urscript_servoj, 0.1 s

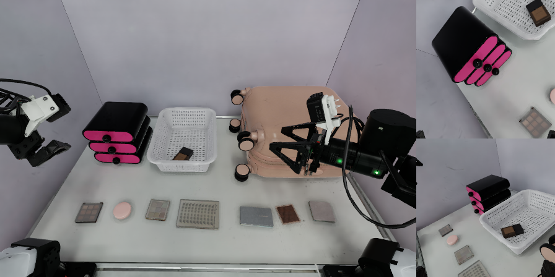R joints 41 43 42 -6 -17 9, 200 -165 355, 52 84 -13, 82 -54 -21, 91. L joints -5 50 77 -69 4 47, 217 371 359, 73 -15 -66, -59 -64 -50, 91. Camera -166 0 682, 75 1 -67, 1 -100 0
servoj([0.7236, 0.7554, 0.7346, -0.1134, -0.2911, 0.1622]) # right
rq_move(1) # right
servoj([-0.0937, 0.8712, 1.3370, -1.2038, 0.0738, 0.8116]) # left
rq_move(0) # left

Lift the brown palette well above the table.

servoj([0.7706, 0.8743, 0.6638, 0.2496, -0.4147, 0.1954]) # right
servoj([-0.0187, 0.9007, 1.2885, -1.2721, 0.1285, 0.9962]) # left
